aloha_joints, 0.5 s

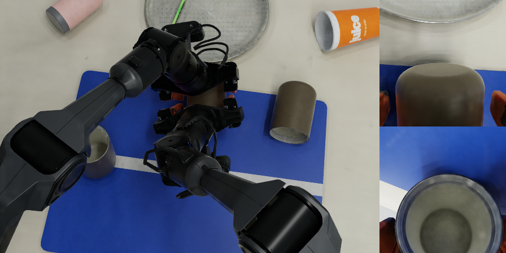R joints 44 130 -79 -69 44 -92, 410 -27 46, 72 -17 -67, -11 93 -36, 99. L joints -35 139 -113 -16 52 -30, 450 -22 43, 18 -32 -93, 9 -94 34, 99. Camera -12 -42 993, 37 4 -93, 11 -99 0
[-0.603, 2.419, -1.979, -0.275, 0.909, -0.531, 0.99, 0.760, 2.269, -1.384, -1.201, 0.760, -1.606, 0.99]

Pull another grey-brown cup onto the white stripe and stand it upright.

[-0.604, 2.430, -1.985, -0.277, 0.896, -0.543, 1.00, 0.760, 2.280, -1.384, -1.201, 0.760, -1.595, 1.00]
